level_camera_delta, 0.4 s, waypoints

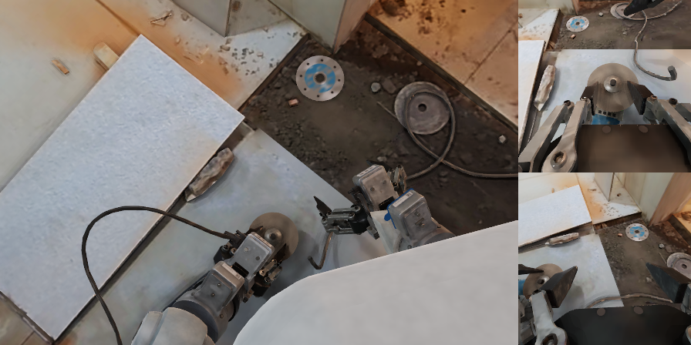R 128 1058 239, -40 71 58, 82 0 57, 101. L 19 1099 151, 43 71 56, 79 0 -61, 45. Camera 1190, 0 97 23, 100 0 0

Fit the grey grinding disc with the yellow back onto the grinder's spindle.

R500500500500500500501 L500496500500500500507
